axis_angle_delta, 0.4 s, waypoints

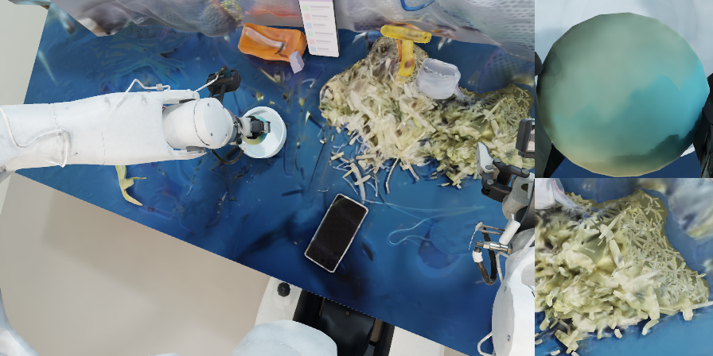R 463 -245 240, 82 11 -56, 14 -99 0, 120. L 433 252 84, 20 7 -98, 32 -95 0, 61. Camera 333 -126 775, 0 41 -91, 26 -88 -40

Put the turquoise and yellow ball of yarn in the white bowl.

left position: 0.1 -0.3 -2.3; rotation: -0.65 -0.65 -0.39 0.2; gripper: 2.1
